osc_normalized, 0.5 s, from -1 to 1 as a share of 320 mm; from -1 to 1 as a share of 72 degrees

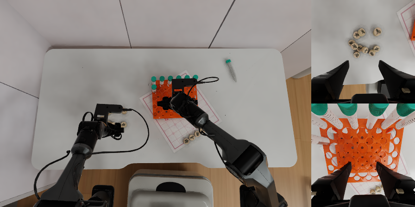R 402 -1 76, 22 -2 -98, 2 -100 2, 67. L 290 294 92, 12 0 -99, -5 -100 0, 81. Camera 210 92 938, 22 0 -98, -1 -100 0

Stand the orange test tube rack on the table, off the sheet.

[0.010, 0.000, -0.041, 0.000, 0.000, 0.000, -0.34, 0.000, 0.000, 0.000, 0.000, 0.000, 0.000, -0.61]
